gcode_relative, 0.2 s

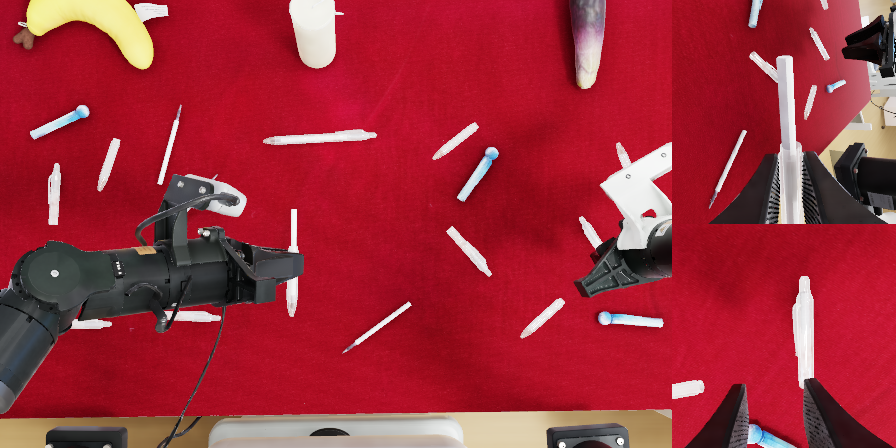R 255 -334 80, -3 7 -100, 49 -87 -8, 26. L 251 43 206, 8 -81 -58, -20 -58 79, 10. Camera 257 -10 853, 5 0 -100, -2 -100 -1

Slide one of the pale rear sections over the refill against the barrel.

T1 G91 G1 X-0.2 Y-7.3 Z-6.9 A-1.6 B-0.6 C0.8 S25.9
T2 G91 G1 X0.0 Y0.0 Z0.0 A0.0 B0.0 C0.0 S0.0
